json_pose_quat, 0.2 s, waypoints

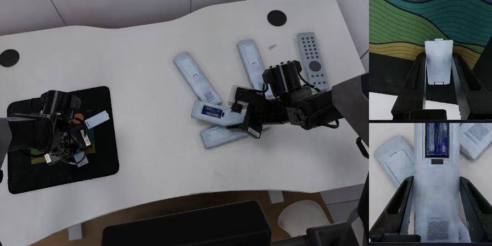R 342 -162 50, 26 58 -77, 91 -43 -1, 49. L 328 243 14, 12 3 -99, 27 -96 0, 27. Camera 102 -1 778, 32 -5 -95, -15 -99 0
{"right": {"position": [0.342, -0.162, 0.050], "rotation": [0.185, -0.796, -0.503, -0.281], "gripper": 0.049}, "left": {"position": [0.328, 0.243, 0.014], "rotation": [0.006, -0.989, -0.139, -0.060], "gripper": 0.027}}

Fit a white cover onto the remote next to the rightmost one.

{"right": {"position": [0.338, -0.135, 0.055], "rotation": [0.183, -0.796, -0.499, -0.290], "gripper": 0.035}, "left": {"position": [0.328, 0.242, 0.012], "rotation": [0.006, -0.989, -0.138, -0.057], "gripper": 0.020}}
